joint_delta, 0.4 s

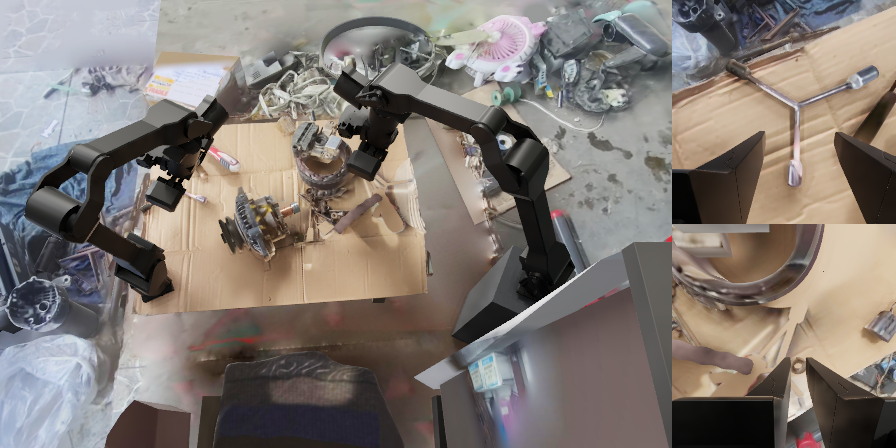R joints -13 123 108 -70 1 -12, 272 -65 82, 6 4 -100, 89 -45 3, 9. L joints 37 84 52 -64 -21 -99, 214 361 67, 8 37 -93, 94 -32 -5, 50. Camera -282 12 990, 39 1 -92, 1 -100 -1

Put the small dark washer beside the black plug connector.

R397603548513491434491 L500500500500500500501
